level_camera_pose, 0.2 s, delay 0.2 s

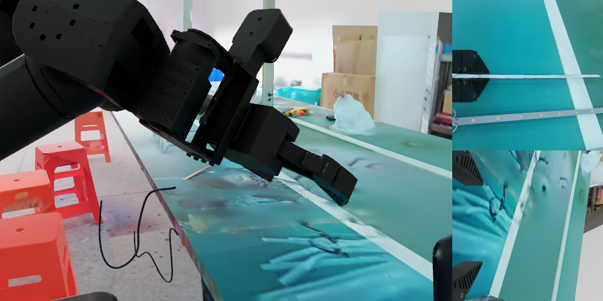R 114 186 499, 58 60 54, 67 1 -74, 108. L -217 310 1441, 12 86 50, 29 45 -85, 6. Camera 340, 0 26 97, 100 0 0
R528547375558560554567501426108 L446577610512586550529545415006

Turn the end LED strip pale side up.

L446578610512585551527546416000
